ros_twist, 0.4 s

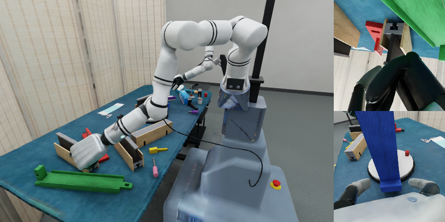R 425 -202 138, 23 87 -43, 94 -32 -14, 67, tips -4 83 136, -13 139 153, -15 87 76, -34 79 72, -51 80 66. L 459 537 108, 71 -52 -47, 50 85 -19, 29, tips 2 92 123, 21 121 149, 21 87 84, 37 78 73, 54 80 67. Camera 1 906 486, 34 -85 -40, -93 -37 -1

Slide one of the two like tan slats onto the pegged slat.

right_twist: {linear: {x: 0.000, y: 0.000, z: 0.000}, angular: {x: 0.00, y: 0.00, z: 0.00}}
right_gripper: {position: 0.070}
right_thumb: {thumb_x: 0.000, thumb_y: 0.000, thumb_z: 0.000}
right_index: {index_x: 0.000, index_y: 0.000, index_z: 0.000}
right_middle: {middle_x: 0.000, middle_y: 0.000, middle_z: 0.000}
right_ring: {ring_x: 0.000, ring_y: 0.000, ring_z: 0.000}
right_little: {little_x: 0.000, little_y: 0.000, little_z: 0.000}
left_twist: {linear: {x: 0.019, y: -0.017, z: -0.013}, angular: {x: 0.00, y: 0.00, z: 0.00}}
left_gripper: {position: 0.036}
left_thumb: {thumb_x: 0.000, thumb_y: 0.000, thumb_z: 0.000}
left_index: {index_x: 0.000, index_y: 0.000, index_z: 0.000}
left_middle: {middle_x: 0.000, middle_y: 0.000, middle_z: 0.000}
left_ring: {ring_x: 0.000, ring_y: 0.000, ring_z: 0.000}
left_little: {little_x: 0.000, little_y: 0.000, little_z: 0.000}
